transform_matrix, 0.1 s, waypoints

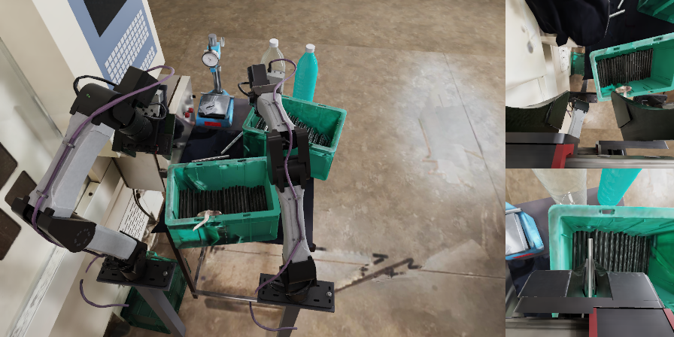R 554 -101 133, 69 -18 -70, -22 -97 3, 10. L 199 176 301, 47 2 -88, 2 -100 -1, 87. Camera -326 -149 956, 61 8 -79, 13 -99 0
right matrix: 0.688 -0.223 0.691 0.554 -0.132 -0.974 -0.183 -0.101 0.714 0.035 -0.700 0.133; gripper: 0.010
left matrix: 0.880 0.022 0.474 0.199 0.013 -1.000 0.021 0.176 0.474 -0.012 -0.880 0.301; gripper: 0.087

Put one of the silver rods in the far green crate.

right matrix: 0.654 -0.218 0.725 0.557 -0.142 -0.976 -0.166 -0.099 0.743 0.005 -0.669 0.151; gripper: 0.000
left matrix: 0.880 0.022 0.474 0.199 0.013 -1.000 0.021 0.177 0.474 -0.012 -0.880 0.301
